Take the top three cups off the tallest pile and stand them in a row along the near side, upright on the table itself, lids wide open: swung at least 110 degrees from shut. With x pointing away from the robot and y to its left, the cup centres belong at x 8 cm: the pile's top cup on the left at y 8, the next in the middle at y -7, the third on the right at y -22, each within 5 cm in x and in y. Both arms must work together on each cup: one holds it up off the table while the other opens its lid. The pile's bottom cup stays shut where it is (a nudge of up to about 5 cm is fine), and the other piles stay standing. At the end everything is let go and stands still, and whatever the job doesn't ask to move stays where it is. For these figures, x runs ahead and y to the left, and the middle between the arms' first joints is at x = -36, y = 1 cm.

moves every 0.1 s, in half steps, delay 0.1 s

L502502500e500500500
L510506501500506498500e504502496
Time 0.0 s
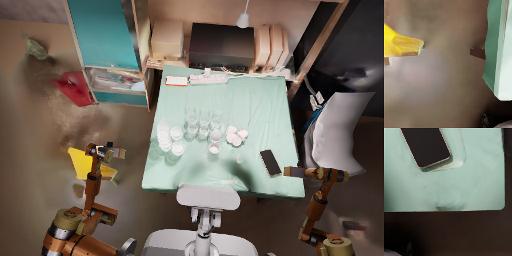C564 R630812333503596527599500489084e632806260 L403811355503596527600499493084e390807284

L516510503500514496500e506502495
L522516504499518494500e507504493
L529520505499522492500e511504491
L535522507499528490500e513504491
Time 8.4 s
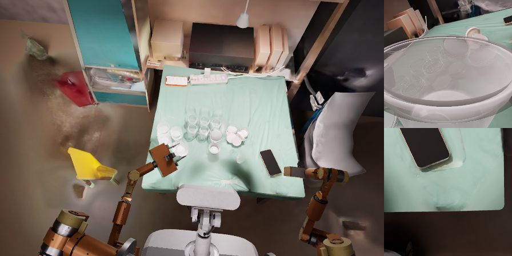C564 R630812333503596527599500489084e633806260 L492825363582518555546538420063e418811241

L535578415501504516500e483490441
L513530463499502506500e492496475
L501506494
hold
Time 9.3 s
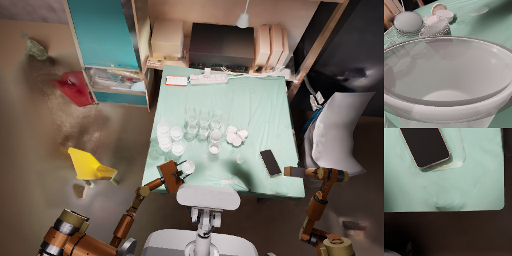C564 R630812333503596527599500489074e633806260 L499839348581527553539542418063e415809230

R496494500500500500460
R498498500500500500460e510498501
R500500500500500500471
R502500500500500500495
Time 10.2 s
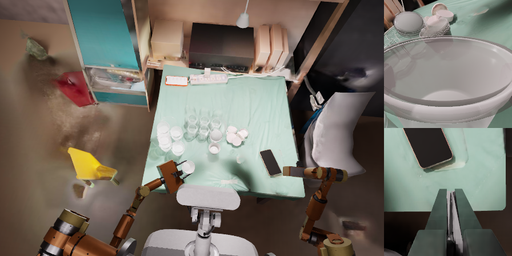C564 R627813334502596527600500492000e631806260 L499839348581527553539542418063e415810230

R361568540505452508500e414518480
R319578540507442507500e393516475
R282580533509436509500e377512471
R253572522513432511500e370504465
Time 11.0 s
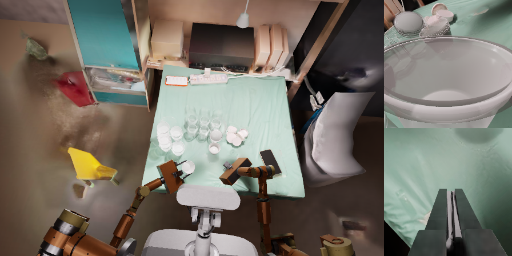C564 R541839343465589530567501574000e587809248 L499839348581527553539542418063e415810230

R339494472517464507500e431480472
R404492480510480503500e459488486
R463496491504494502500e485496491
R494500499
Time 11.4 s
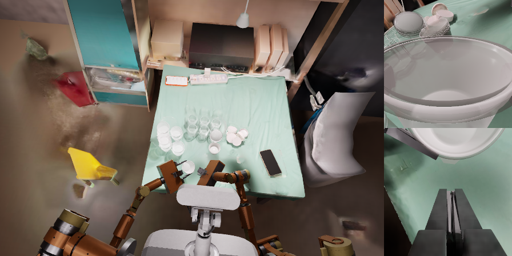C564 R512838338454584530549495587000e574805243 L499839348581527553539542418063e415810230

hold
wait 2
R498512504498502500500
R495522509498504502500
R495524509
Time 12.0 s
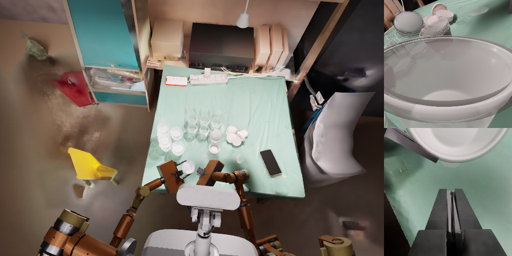C564 R511839339454584531550495587000e574806243 L499839348581527553539542418063e415810230

R493522507e524508516
R491522507e526508520
R493518507
R491504507
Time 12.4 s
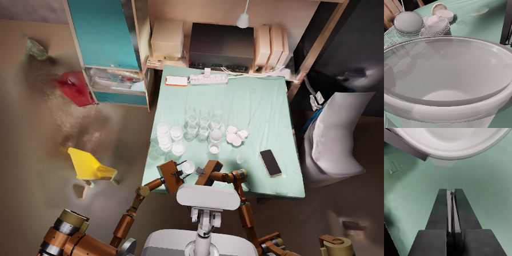C564 R510844341454583531551496586000e577806245 L499839348581527553539542418063e415810230

R489494509
R487490511e504498524
R483490512e504498528
R491490507
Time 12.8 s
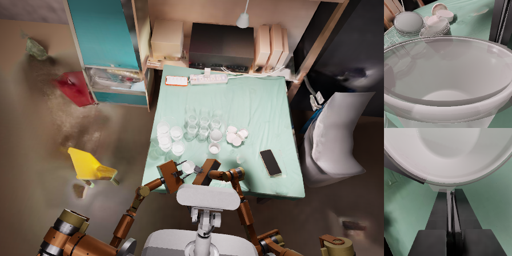C564 R507844343454583531551496586000e577806248 L498839349580527553540543419063e415810230

R498492502
R502488498
R506484497
R506478497503502506500
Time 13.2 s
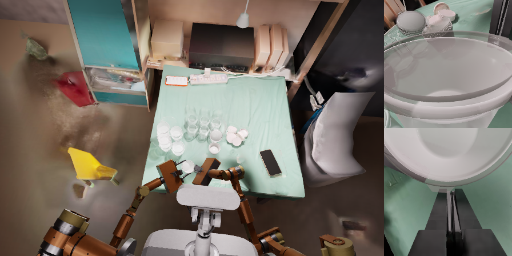C564 R508842343455584531551496586000e578806249 L498839349580527554540542419063e415810230

R506476495505502510500
R502478498512500519500e536516473
R498480500517498529500e551520459
R496480500519498532500
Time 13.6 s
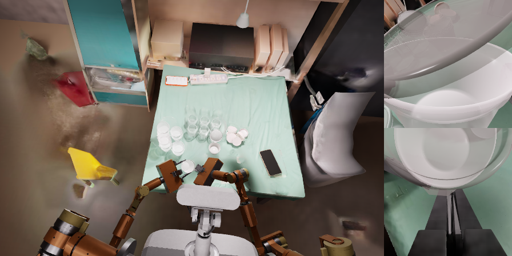C564 R507836343445575536551496586000e581808245 L498839349580527554540543419063e415810230

R496478502519500532500
R492474503514500527500
R490474503512500521500
R487468507507500511500
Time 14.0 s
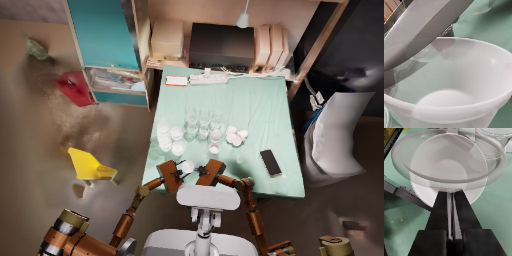C564 R505831343431557544551496586000e588810237 L498839349580527553540543419063e415810230

R485464509
R477464516
R472464521502500504500
R474474518e492496525
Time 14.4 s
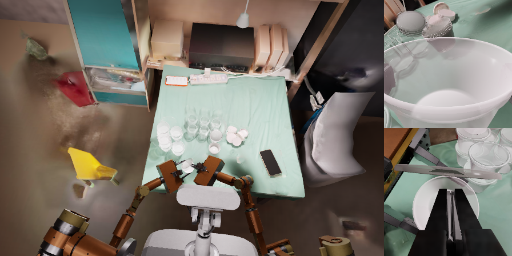C564 R502823346428553546552496586000e586810239 L498839349580527553540543419063e415810230

R477486516e496498524
R479490516502500502500
R479490516
R481492512
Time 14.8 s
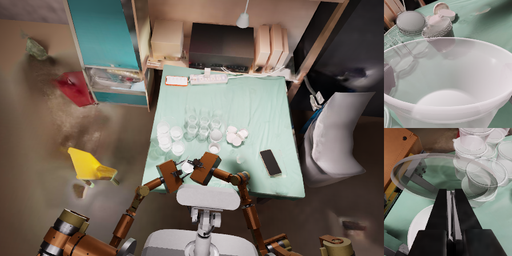C564 R497820350428551546552496585000e584809244 L498839349580527553540543419063e415810230

R479494514500498502500
R477498516502498504500
R483500516
R491498507
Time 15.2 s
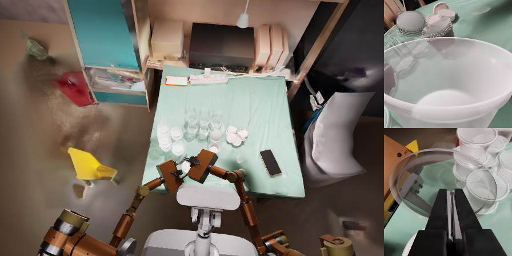C564 R493819353427550546551496586000e582808247 L498839349580527553540543419063e415810230

R496496502
R507486493
R517476488
R530460481
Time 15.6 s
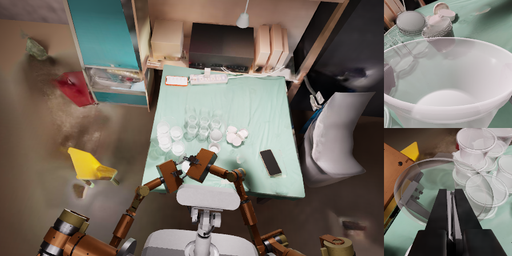C564 R493817353426549547551495586000e582808247 L498839349580527553540543419063e415810230

R542444474
R544442474
R544442474
R544440474
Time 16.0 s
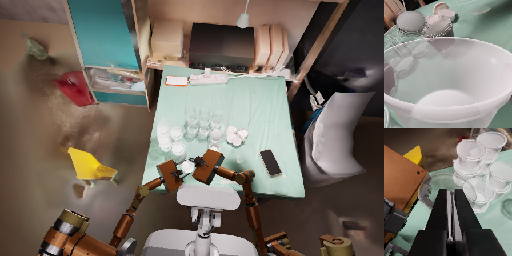C564 R501805348426549546551496586000e584808246 L498839349580527553540543419063e415810230

R544438474
R525466486
R506494497
hold
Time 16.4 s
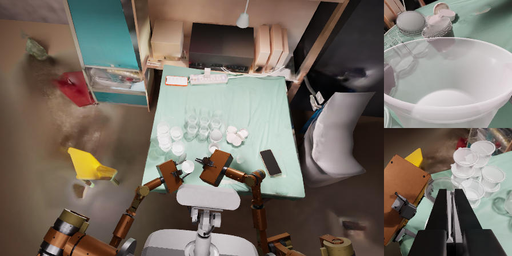C564 R508795344426549547551496586000e586809246 L498839349580527553540543419063e415810230

hold
L498510502495494488500
L496518504488488477500
L496522504484486473500e465504509
L495524507486486475500e459506514
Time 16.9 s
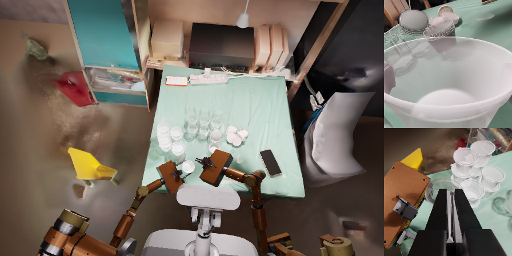C564 R508795344426549547551496586000e586809246 L498841350580520556549533419063e414810230

L496516502491492485500
L496514502491494489500
L498516504491492485500e493502507
L498518504490492483500e495502509
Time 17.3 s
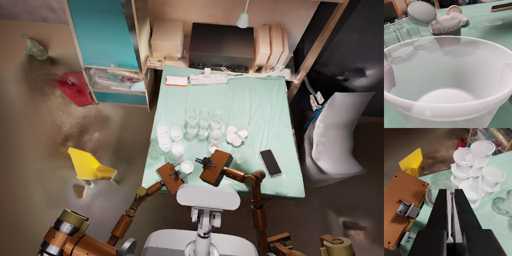C564 R508795344426549547551496586000e586809246 L497845350578515561558520421063e410810231

L496512502493494489500
L498508504495496492500
L500512502495496490500e501502506
L498512502495496490500e497502506
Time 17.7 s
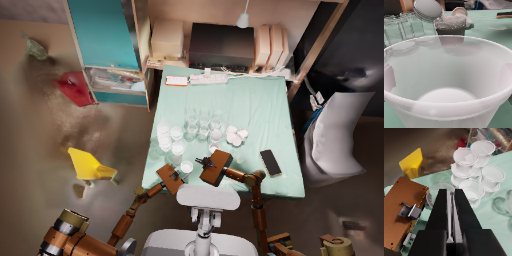C564 R508795344426549547551496586000e586809246 L497848351577511563562511423063e411810232

L498512502495496492500
L500508502495496494500
L502508500495498494500
L500508500e491502507
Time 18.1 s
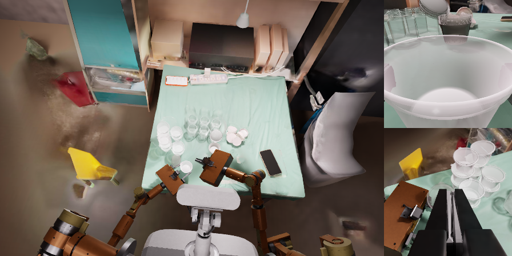C564 R508795344426549547551496586000e586809246 L496851351575509565565505424063e411811232

L498508502500498498500e485502509
L498508502
L500506500498498498500
L502504500
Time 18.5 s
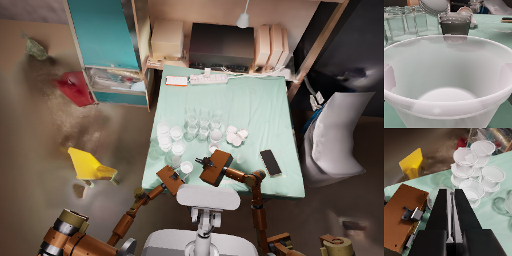C564 R508795344426549547551496586000e586809246 L496852351575509566566503425063e411811234

L500506500
L500504500e487502509
L500504500e483502512
L500506500
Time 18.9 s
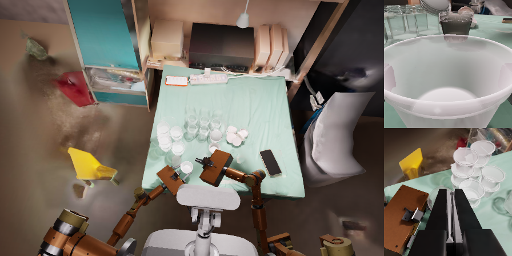C564 R508795344426549547551496586000e586809246 L497853351575508566566502425063e410811234

L500506500
L500504500
L500502500
L500504500
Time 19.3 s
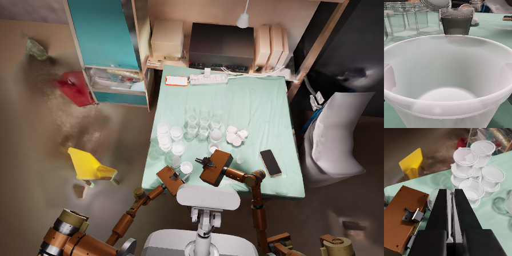C564 R508795344426549547551496586000e586809246 L496854351575509566566502425063e409811235

L500506500e487502509
L500504500e483502512
L500504500
hold
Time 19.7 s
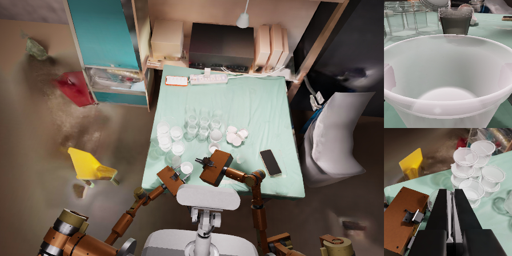C564 R508795344426549547551496586000e586809246 L497855351575508566566502425063e408811236

hold
hold
hold
L500500500500500498522
L498500500500500498522
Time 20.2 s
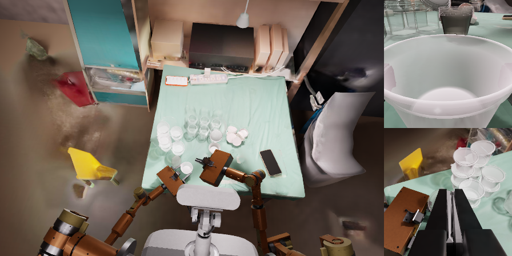C564 R508795344426549547551496586000e586809246 L497855351575508566566502425069e408811236

L498500500500500500508
hold
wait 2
L491498493
L483498485
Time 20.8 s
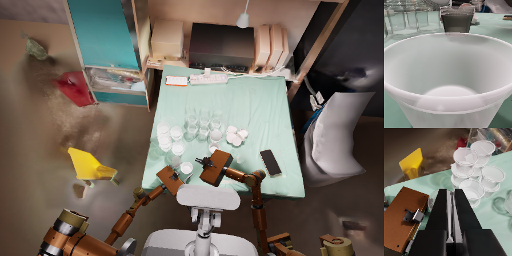C564 R508795344426549547551496586000e586809246 L496855351575508566566502425084e408811236

L480498482
L485500485
L485498485
L480496484e471496487
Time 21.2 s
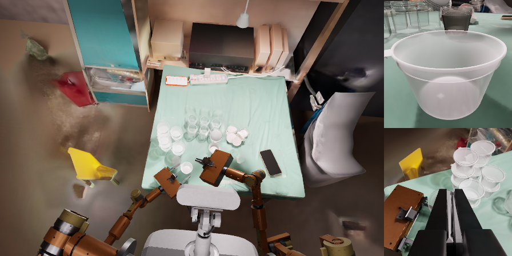C564 R508795344426549547551496586000e586809246 L493855348574508566566502425084e405811233

L478496482e467496487
L478496484
L465478469
L448458452
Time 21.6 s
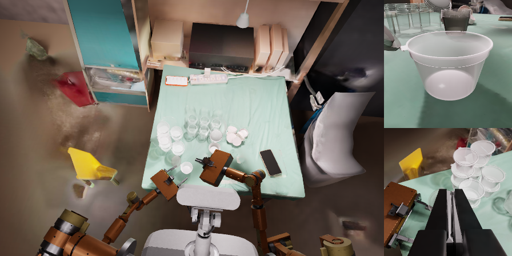C564 R508795344426549547551496586000e586809246 L488852344575508566566502425084e398810229

L442442459
L441436471
L442434475
L444432477
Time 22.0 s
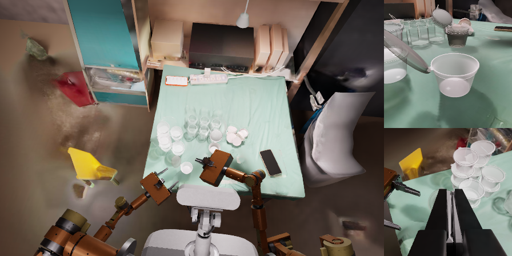C564 R508795344426549547551496586000e586809246 L476840337574508566566501425084e383805221

L468466483
L491494495
hold
hold
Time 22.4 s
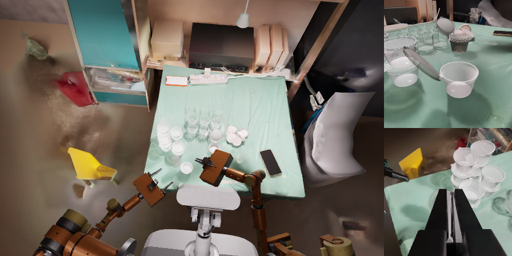C564 R508795344426549547551496586000e586809246 L470833334575508566566502425084e375802220

hold
L483498552504490502500e518512517
L442490656514468505500e559536555
L409478721518452504500e588548583
L425478671512462501500e574536570
L470486573506484499500e535514533
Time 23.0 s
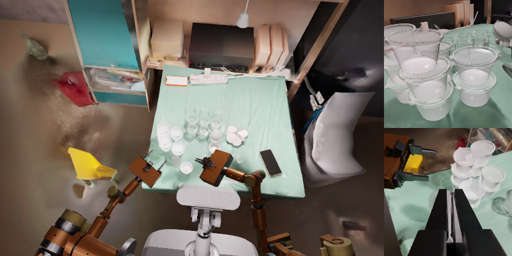C564 R508795344426549547551496586000e586809246 L457831366557503582582510443084e384808229

L497496514
hold
hold
hold
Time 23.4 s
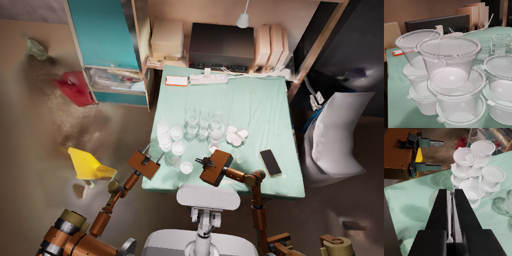C564 R508795344426549547551496586000e586809246 L455829371553502585584511447084e389810234

L519512530e513508535
L556528589e543520597
L565522603498500498500e552518610
L535506553e527506556
L509494513
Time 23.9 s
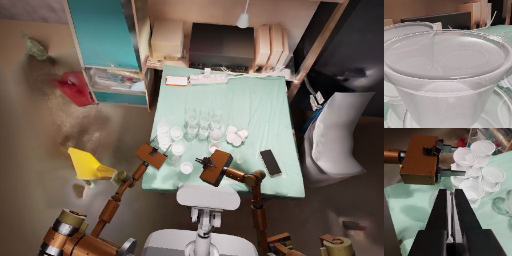C564 R508795344426549547551496586000e586809246 L464834386553502585584510447084e395812247

hold
hold
hold
L500500500500500500494
L500500500500500500494
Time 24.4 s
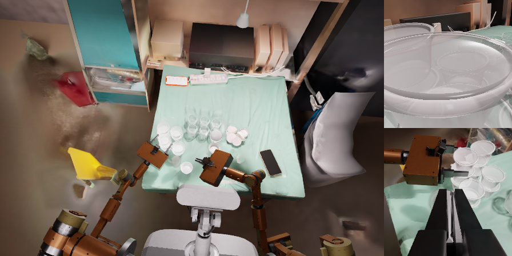C564 R508795344426549547551496586000e586809246 L465834386553502585584510447082e396812249

L500500500500500500488
L500500500500500500488
L500500500500500500488
L500500500500500500488
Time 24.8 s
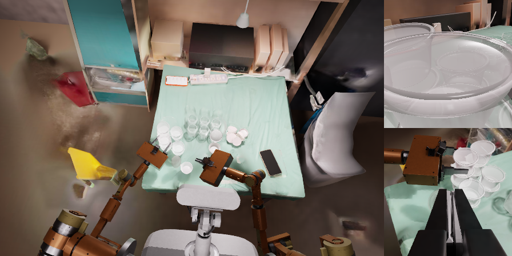C564 R508795344426549547551496586000e586809246 L465834386553502585584510447065e396812249

L500500500500500500488
L500500500500500500494
L500500500500500500494
L498490496500500500494
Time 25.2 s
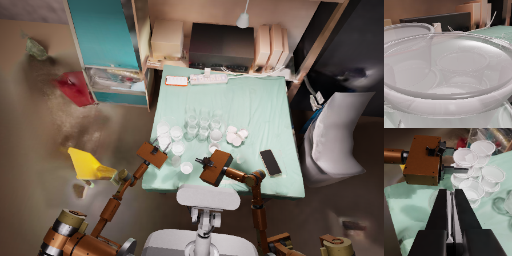C564 R508795344426549547551496586000e586809246 L465834386553502585584510447062e395812249

L495480490500500500504
L486468481
L482460474
L493448466
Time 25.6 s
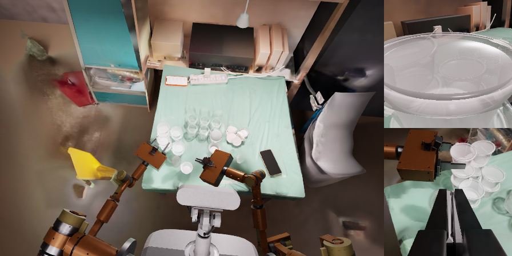C564 R508795344426549547551496586000e586809246 L463829384553502585584509447062e390811247

L505436461
L523438470
L540442476
L544442478
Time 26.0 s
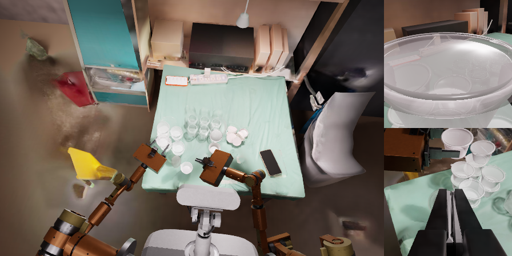C564 R508795344426549547551496586000e586809246 L466816377553503585584510447062e379809247

L546440478
L527466488
L506492497
hold
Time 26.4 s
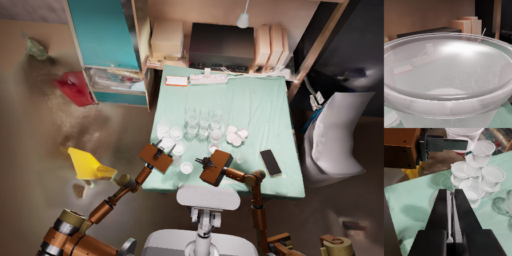C564 R508795344426549547551496586000e586809246 L474806373554502584584509447063e376808251

hold
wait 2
L526524494498500504500e516504501
L592584472491502515500e559514505
L667632437487506529500e607520511
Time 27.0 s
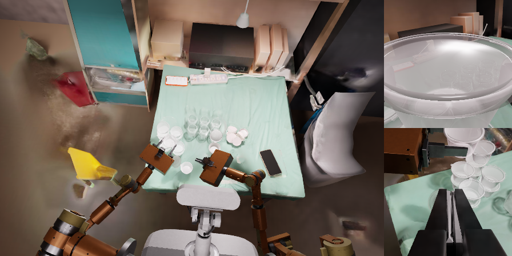C564 R508795344426549547551496586000e586809246 L478812372553506585584511447063e380809252

L714636405491510537500e638516512
L719606390499514538500e644506513
L690558399507514532500e627498509
L623520433510508519500e583494507
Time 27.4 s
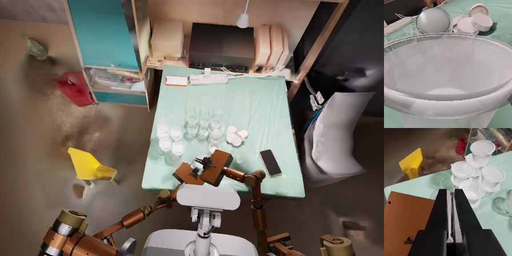C564 R508795344426549547551496586000e586809246 L520838352556524580574531440063e405812254

L550498473505504506500e532496503
L508500495
hold
hold
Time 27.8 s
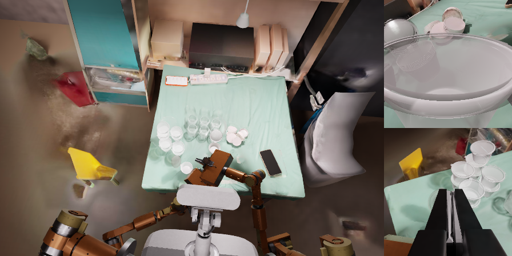C564 R508795344426549547551496586000e586809246 L531839346556525579570537439063e414811254

hold
R512522501499498492500e506502499
R551576504500490472500e527504510
R597628503498480452500e550508522
R637652500493474440500e563508529
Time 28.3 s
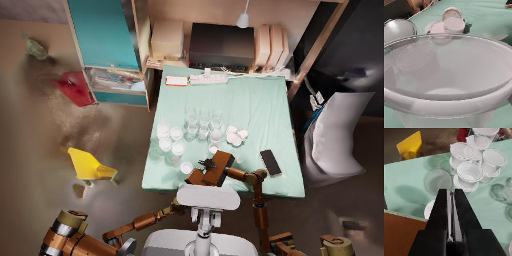C564 R515807344431559542544489589000e590809247 L531839346556525579570537439063e414811254

R652646492489472441500e565506530
R640612490488474453500e558502525
R593566490491484471500e538500517
R536522497497494490500e515500507
